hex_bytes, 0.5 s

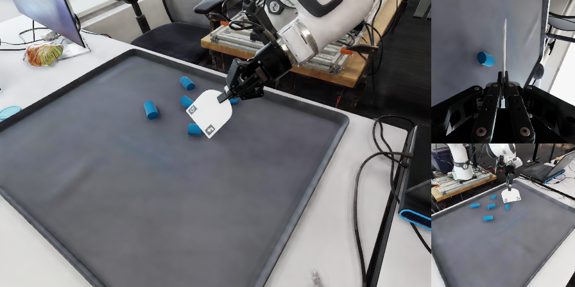R -6 368 502, -83 53 -19, -48 -83 -28, 3. Camera 474, -5 72 70, 100 6 0

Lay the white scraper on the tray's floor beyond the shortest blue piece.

874990A4B827721895FFF
